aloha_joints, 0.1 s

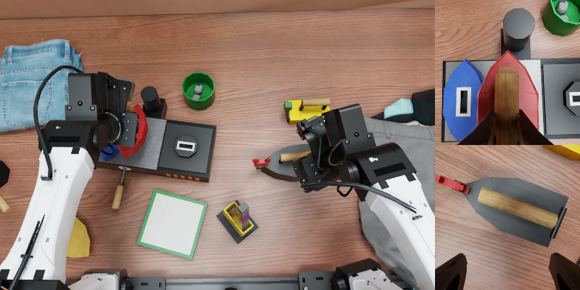R joints 14 70 55 -57 -5 -11, 247 -173 149, 30 14 -94, 43 -90 0, 67. L joints -1 81 64 -44 5 8, 347 220 171, 49 -10 -87, -20 -98 0, 17. Camera 25 31 893, 34 -1 -94, -3 -100 0
[-0.025, 1.415, 1.121, -0.771, 0.083, 0.143, 0.18, 0.236, 1.219, 0.958, -0.995, -0.081, -0.197, 0.72]

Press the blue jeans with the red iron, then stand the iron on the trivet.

[0.076, 1.462, 1.230, -0.804, 0.100, 0.173, 0.00, 0.236, 1.219, 0.958, -0.995, -0.081, -0.197, 0.72]
